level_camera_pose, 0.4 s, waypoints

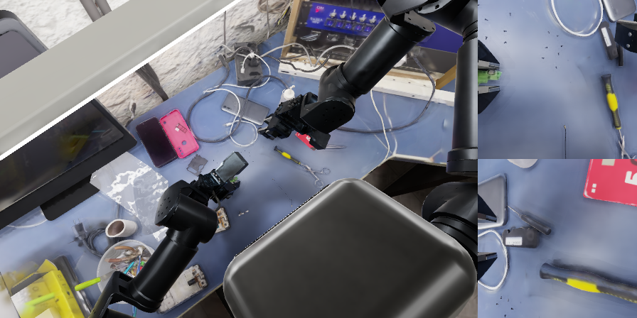R 86 801 329, -40 89 20, -45 0 -89, 33. L -20 833 161, 41 86 31, 61 0 -79, 19. Camera 853, 0 96 27, 100 0 0
R522700332460589520455500411033 L495708290541586531561500421019

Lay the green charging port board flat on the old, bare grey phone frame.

L493693285541585532561500421000
